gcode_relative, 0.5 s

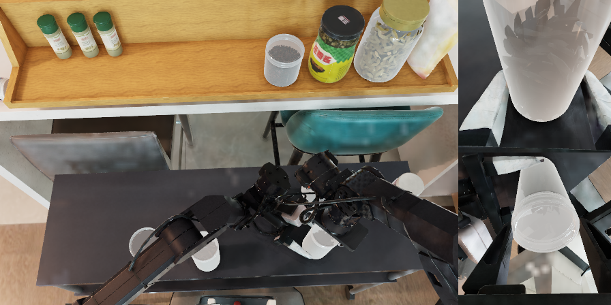R 217 -181 -9, 1 -1 -100, -66 -75 0, 63. L 219 -177 -120, -56 -80 -21, -82 57 -2, 60. Camera 6 15 776, 45 1 -89, 2 -100 -1

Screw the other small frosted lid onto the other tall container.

T1 G91 G1 X-0.4 Y-0.9 Z0.0 A-0.1 B0.2 C-19.2 S58.4
T2 G91 G1 X0.2 Y0.2 Z0.0 A-0.2 B-0.2 C-0.1 S19.3
